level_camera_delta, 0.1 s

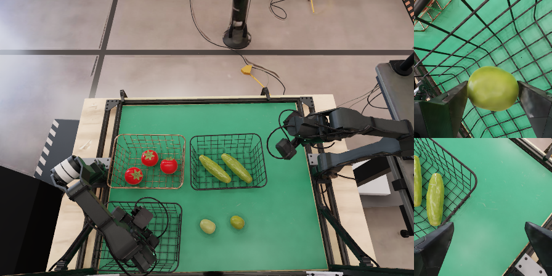R 279 810 383, -30 89 34, 73 -1 68, 79. L -266 955 99, -14 95 29, 78 29 -55, 53. Camera 1033, -1 90 43, 100 1 0

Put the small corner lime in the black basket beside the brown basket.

R500500500500500500501 L498517500501501501471
